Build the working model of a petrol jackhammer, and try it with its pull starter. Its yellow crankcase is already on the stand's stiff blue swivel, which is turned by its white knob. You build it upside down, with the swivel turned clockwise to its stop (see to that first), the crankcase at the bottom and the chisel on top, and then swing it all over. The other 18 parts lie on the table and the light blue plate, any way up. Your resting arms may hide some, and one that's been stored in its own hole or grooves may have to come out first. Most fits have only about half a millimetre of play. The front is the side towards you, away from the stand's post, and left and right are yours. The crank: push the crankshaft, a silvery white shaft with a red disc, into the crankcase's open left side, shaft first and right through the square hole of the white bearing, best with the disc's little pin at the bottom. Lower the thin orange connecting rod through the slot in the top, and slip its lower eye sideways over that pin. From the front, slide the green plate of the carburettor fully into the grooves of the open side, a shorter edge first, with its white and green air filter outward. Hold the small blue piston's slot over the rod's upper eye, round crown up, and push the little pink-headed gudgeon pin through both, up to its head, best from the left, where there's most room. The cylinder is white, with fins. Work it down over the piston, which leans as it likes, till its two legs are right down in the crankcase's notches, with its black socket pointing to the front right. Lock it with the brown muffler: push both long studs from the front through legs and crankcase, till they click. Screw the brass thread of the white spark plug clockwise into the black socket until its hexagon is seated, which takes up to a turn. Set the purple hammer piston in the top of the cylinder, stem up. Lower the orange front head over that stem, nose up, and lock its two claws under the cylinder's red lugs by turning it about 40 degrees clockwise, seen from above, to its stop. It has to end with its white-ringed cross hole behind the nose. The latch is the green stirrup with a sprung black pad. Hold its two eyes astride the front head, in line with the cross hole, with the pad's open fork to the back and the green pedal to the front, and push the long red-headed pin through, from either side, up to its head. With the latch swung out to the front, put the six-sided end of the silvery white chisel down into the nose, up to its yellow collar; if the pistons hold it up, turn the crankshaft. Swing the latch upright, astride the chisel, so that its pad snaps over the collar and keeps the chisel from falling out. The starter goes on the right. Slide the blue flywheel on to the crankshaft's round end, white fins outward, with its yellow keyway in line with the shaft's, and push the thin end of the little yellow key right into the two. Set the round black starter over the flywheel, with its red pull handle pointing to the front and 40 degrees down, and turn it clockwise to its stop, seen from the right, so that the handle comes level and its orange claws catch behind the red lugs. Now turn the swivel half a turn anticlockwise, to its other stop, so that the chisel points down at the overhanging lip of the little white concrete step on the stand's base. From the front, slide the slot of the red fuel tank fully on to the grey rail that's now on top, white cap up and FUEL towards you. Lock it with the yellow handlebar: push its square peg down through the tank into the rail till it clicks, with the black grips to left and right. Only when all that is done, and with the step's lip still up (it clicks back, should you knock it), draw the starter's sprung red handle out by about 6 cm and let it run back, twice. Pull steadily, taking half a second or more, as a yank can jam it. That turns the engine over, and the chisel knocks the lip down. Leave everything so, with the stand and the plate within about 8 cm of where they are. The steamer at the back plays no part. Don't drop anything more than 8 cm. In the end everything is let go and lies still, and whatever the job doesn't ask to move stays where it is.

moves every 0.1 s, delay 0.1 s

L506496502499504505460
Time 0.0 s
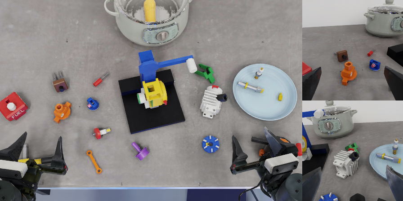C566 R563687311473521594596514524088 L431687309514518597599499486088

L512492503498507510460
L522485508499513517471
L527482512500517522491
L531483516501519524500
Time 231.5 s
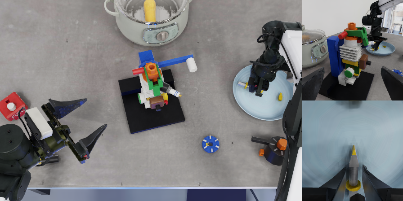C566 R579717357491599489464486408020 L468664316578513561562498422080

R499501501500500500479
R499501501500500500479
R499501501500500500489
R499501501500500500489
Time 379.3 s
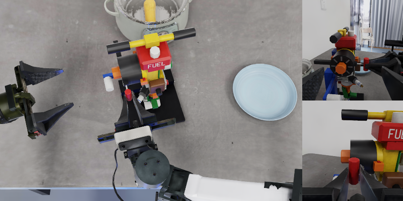C566 R487654323476499597597500524013 L457640321594498535535498406080

R498501507
R499501506
R499501505
R499501505
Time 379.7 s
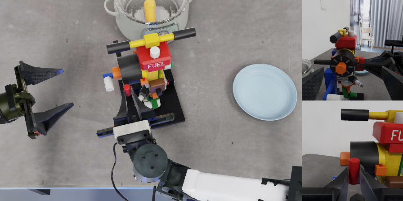C566 R487654326476499597597500524013 L457640321594498535535498406080

R500501503
hold
hold
hold
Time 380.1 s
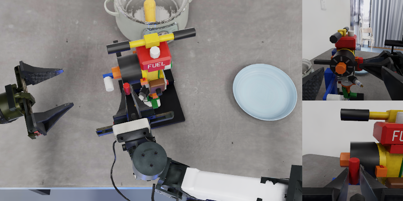C566 R486654326476499597597500524013 L457640321594498535535498406080

hold
hold
R500500500500500500518
R500500500500500500518
R500499500500500500514
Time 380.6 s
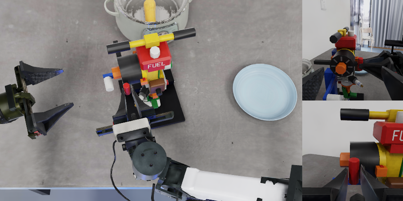C566 R486654327476500597597500524028 L457640321594498535535498406080

R500497499
R500497499
R500496499
R500497499
R500497499
R500497499
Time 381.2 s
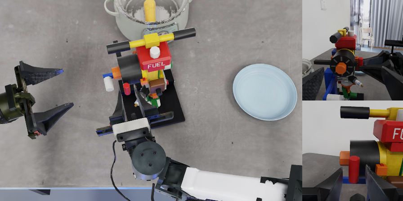C566 R486654327476500597597500524030 L457640321594498535535498406080

R500498499
hold
hold
hold
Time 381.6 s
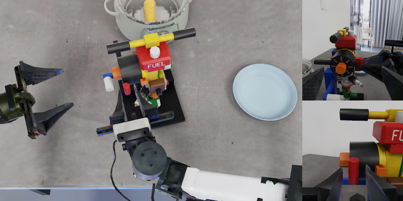C566 R486654327476499597597501524030 L457640321594498535535498406080

hold
R503500486
R506500473
R505499477
R505500482
R505501483
